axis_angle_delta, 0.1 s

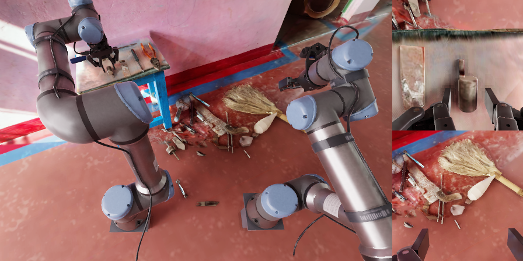R 370 -362 670, 47 -1 -88, -2 -100 1, 88. L 589 417 571, 0 0 -100, -42 91 0, 42. Camera -182 36 1254, 53 -3 -85, -2 -100 3

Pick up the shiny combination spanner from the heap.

left position: -0.3 -0.2 2.3; rotation: -0.14 -0.06 -0.99 0.1; gripper: 4.2
